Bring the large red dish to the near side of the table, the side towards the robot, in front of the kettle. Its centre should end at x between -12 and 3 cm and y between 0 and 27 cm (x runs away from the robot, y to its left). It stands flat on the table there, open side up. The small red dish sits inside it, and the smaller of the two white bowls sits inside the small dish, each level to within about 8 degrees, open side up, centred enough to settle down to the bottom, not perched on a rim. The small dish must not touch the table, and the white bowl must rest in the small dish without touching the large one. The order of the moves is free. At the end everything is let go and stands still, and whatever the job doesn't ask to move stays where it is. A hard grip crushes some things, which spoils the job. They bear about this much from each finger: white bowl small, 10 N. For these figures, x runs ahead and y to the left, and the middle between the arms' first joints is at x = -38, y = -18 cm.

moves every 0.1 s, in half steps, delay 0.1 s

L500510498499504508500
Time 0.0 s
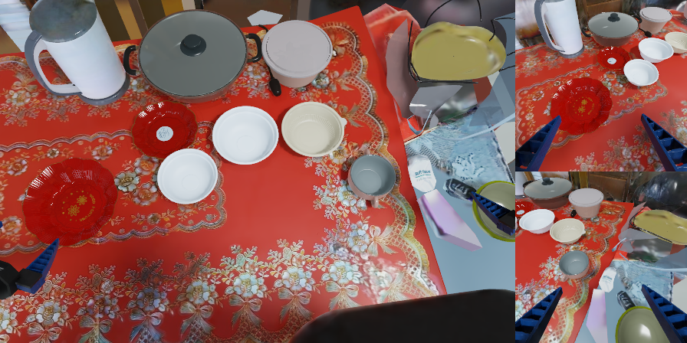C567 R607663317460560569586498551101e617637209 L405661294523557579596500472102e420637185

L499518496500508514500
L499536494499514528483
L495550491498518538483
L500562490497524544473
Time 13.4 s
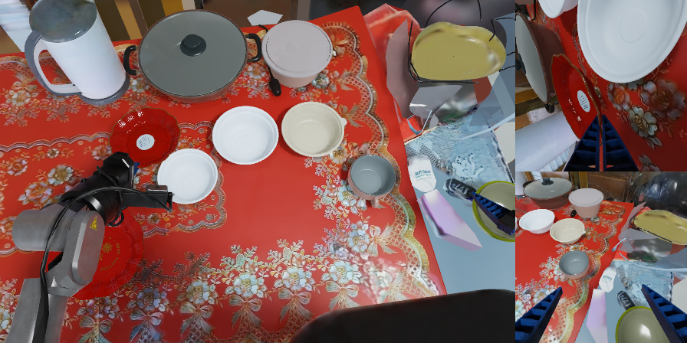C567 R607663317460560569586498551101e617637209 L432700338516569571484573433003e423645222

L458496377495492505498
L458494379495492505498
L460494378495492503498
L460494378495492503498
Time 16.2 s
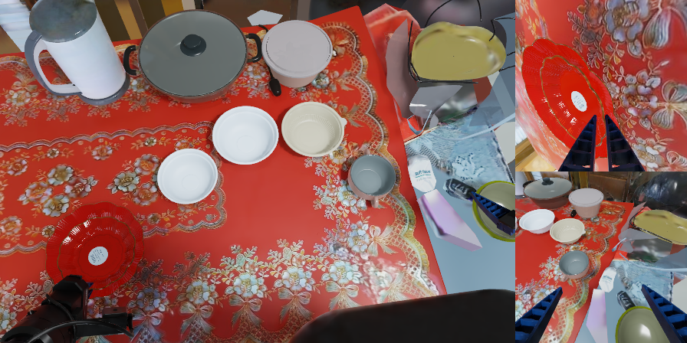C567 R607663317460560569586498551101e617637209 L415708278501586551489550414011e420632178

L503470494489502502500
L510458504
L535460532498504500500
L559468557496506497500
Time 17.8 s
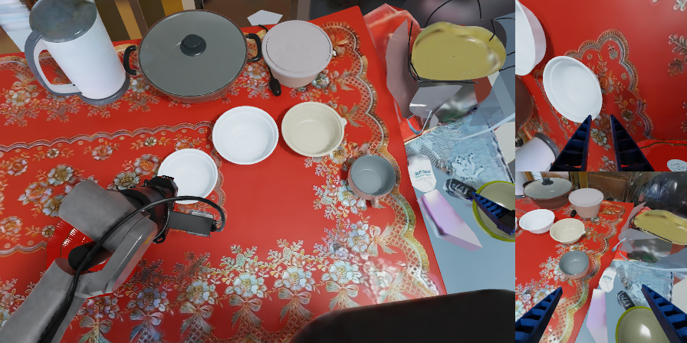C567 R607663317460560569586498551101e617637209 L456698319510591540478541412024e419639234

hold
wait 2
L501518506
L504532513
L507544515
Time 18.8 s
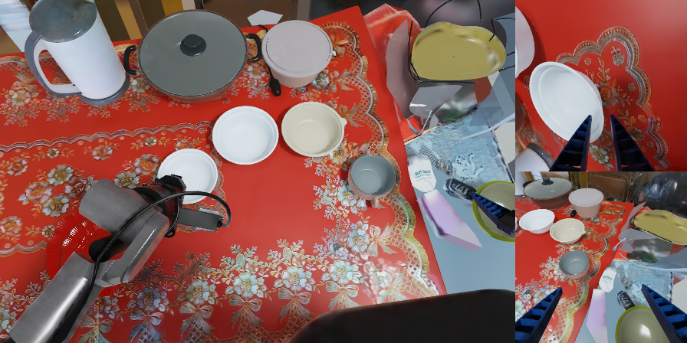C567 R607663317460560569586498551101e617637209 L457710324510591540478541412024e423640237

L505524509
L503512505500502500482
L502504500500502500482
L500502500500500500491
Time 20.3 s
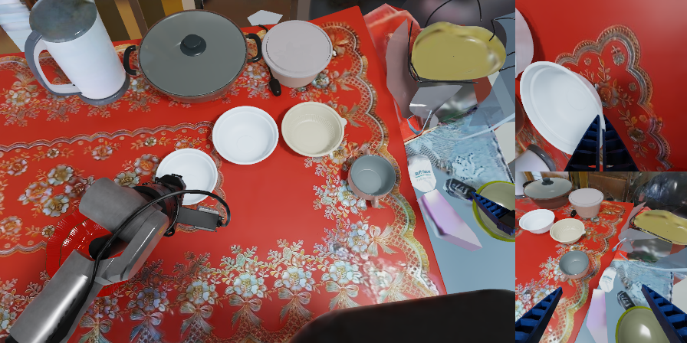C567 R607663317460560569586498551101e617637209 L456705323511591540477541412003e421639237

L480450486
L490484496e484486497
Le494492501
hold
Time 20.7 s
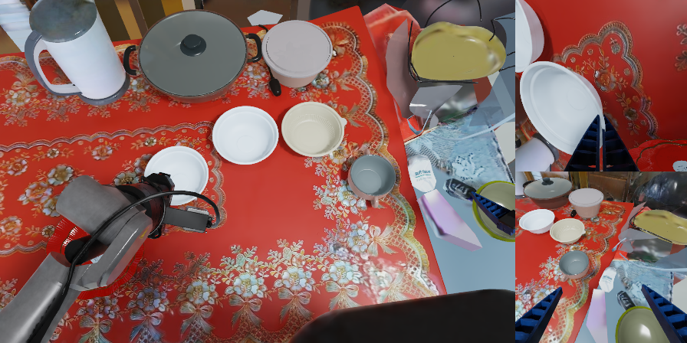C567 R607663317460560569586498551101e617637209 L453699321510591540477541412003e417636235

L502496502
L502496502
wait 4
L486498487
L474498475500498500500
L446500450500492500500
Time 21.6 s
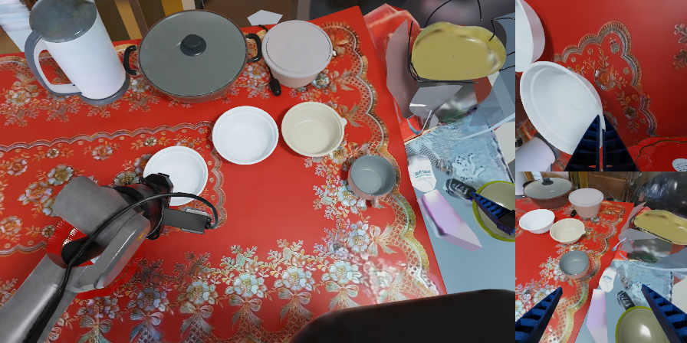C567 R607663317460560569586498551101e617637209 L452699320511591540477542412003e415634233

L431500431500490500500
L411500414498488500500e441452409
L404498407498488500500e442438399
L397498403498488502500
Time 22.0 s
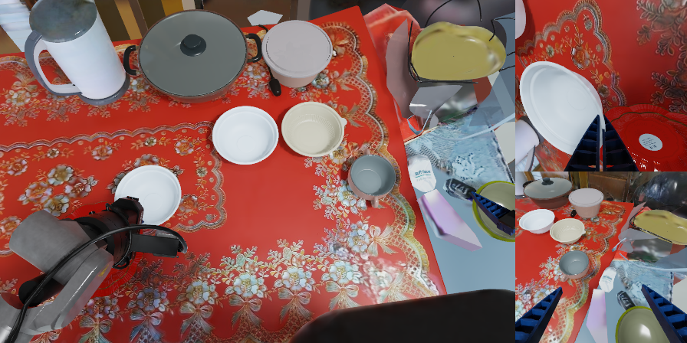C567 R607663317460560569586498551101e617637209 L438698306509591541483542411003e406628219

L399500402498488500500
L410518411498488500500
L418536419498490502500
L447552442498492500500
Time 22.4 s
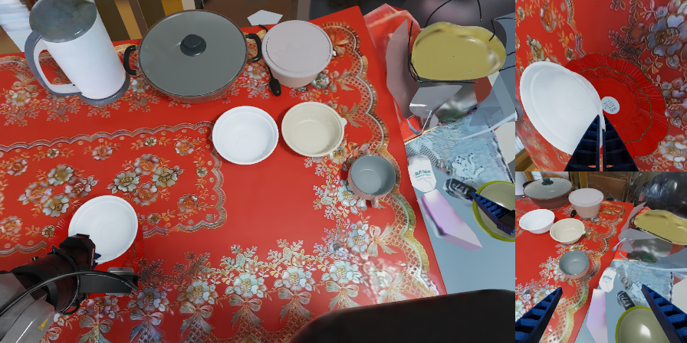C567 R607663317460560569586498551101e617637209 L419699289506591542490542410003e400616201

L466560464
L488552486
L495542491
L498520500500500500516
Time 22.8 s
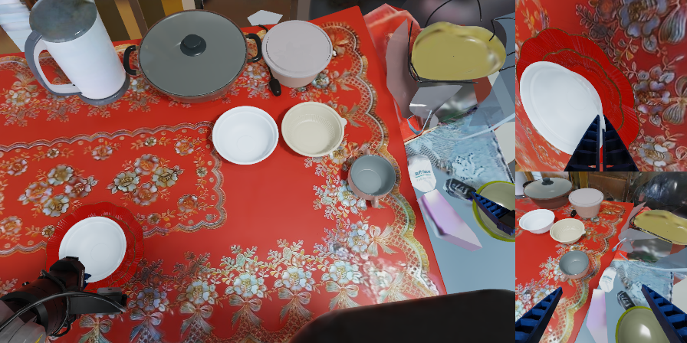C567 R607663317460560569586498551101e617637209 L413709282505591541493541409003e401617195

L498506500500500500516
L500502500500500502510
hold
hold
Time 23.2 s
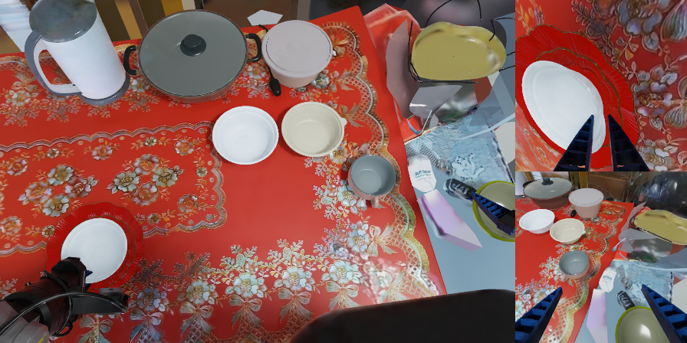C567 R607663317460560569586498551101e617637209 L413711283504591541493541409018e402618195

hold
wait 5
L498478489
L497456479
L487426469500500500517
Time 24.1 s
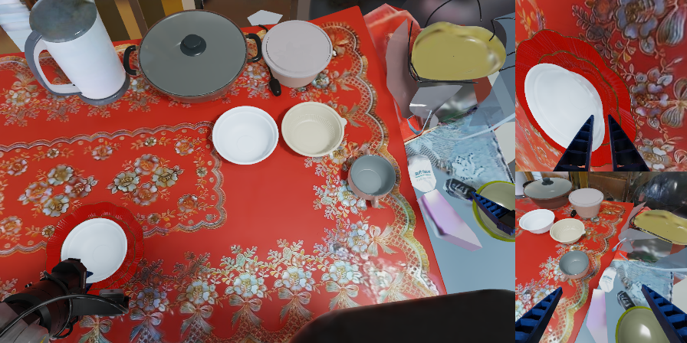C567 R607663317460560569586498551101e617637209 L414707281504591541493541409018e401613194

L484408463500500500517
L481414468500500502540
L484432473500500500540
L490464486500500500529
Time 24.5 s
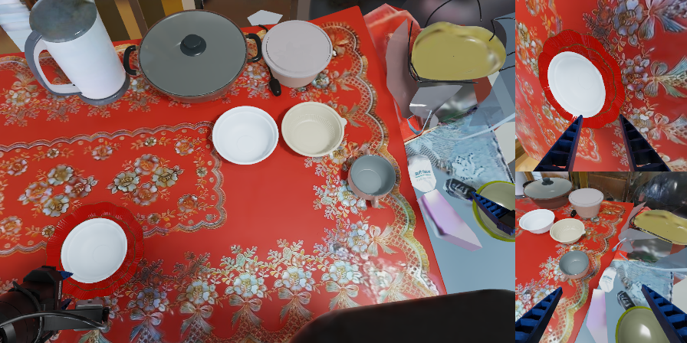C567 R607663317460560569586498551101e617637209 L411692275505591541493541409055e398599189

L495490495500500502510
hold
hold
hold
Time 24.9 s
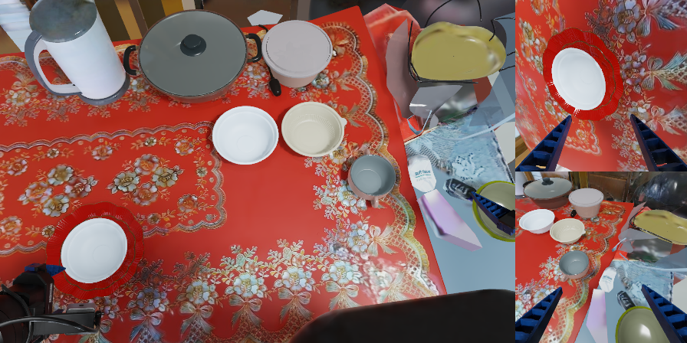C567 R607663317460560569586498551101e617637209 L410689274504591541493541409075e398595188

hold
hold
hold
hold
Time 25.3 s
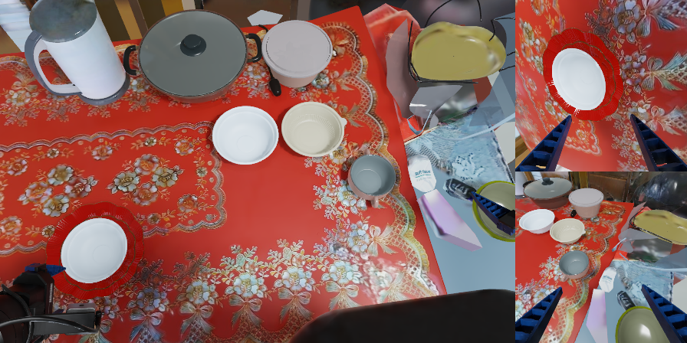C567 R607663317460560569586498551101e617637209 L410689274504591541493541409075e398595188

hold
hold
hold
hold
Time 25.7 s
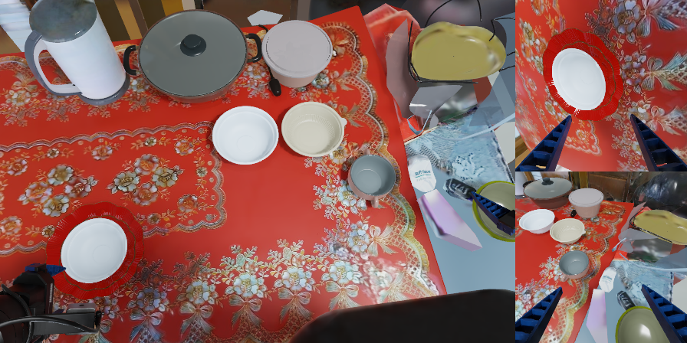C567 R607663317460560569586498551101e617637209 L410689274504591541493541409075e398595188

hold
hold
hold
hold
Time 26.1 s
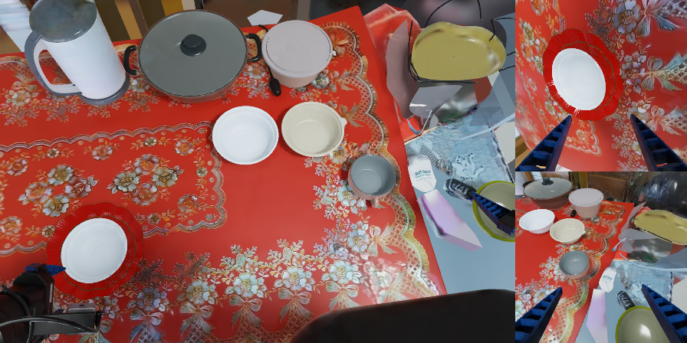C567 R607663317460560569586498551101e617637209 L410689274504591541493541409075e398595188

done
